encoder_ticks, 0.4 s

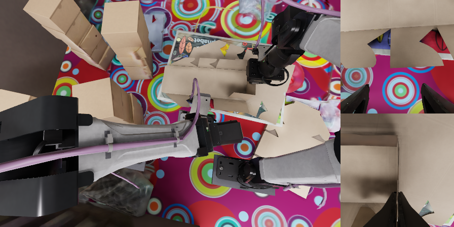R joints 1 104 67 -52 0 0, 321 -222 252, 1 0 -100, 3 -100 0, 2. L joints -73 99 51 -34 -28 -70, 163 -33 237, 48 2 -88, 0 -100 -2, 63. Camera 62 2 756, 19 10 -98, 16 -98 -8
2064,3234,2816,1452,2048,2047,2,1218,3172,2626,1662,1729,1248,63

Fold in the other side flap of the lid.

2064,3234,2816,1452,2048,2047,0,1259,3205,2599,1747,1714,1272,63
